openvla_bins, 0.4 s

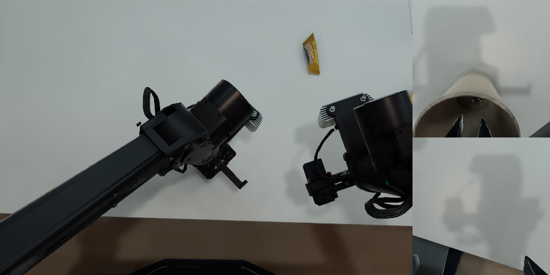R 215 45 634, -7 3 100, 95 -31 7, 86. L 7 23 712, 16 9 98, 69 71 -18, 16. Camera 789, 0 -24 -97

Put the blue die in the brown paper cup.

128 128 128 128 128 128 254 108 136 92 128 127 128 105
